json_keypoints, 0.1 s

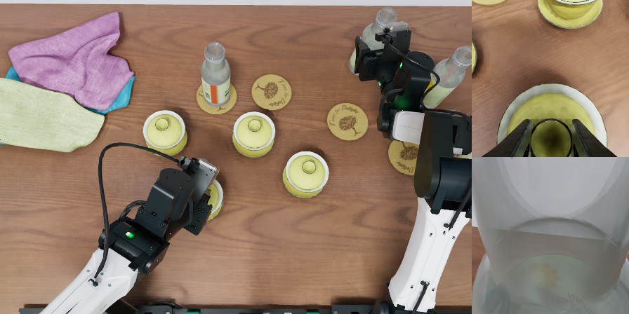R 599 -275 91, 96 18 -22, 18 -98 -1, 60. L 247 102 95, 58 -35 -74, -51 -86 0, 27. Camera 23 45 913, 34 -2 -94, 0 -100 2
{"right": {"points": [484.1, -296.4, 117.1, 592.1, -235.7, 91.5, 606.5, -314.9, 90.8]}, "left": {"points": [178.2, 143.2, 184.1, 235.2, 81.3, 95.4, 259.4, 122.1, 95.2]}}

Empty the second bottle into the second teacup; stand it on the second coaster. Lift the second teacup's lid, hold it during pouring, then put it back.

{"right": {"points": [480.8, -295.7, 127.8, 590.1, -240.0, 104.9, 602.8, -307.4, 104.4]}, "left": {"points": [176.4, 143.4, 190.8, 239.0, 86.0, 104.3, 256.9, 116.1, 104.4]}}
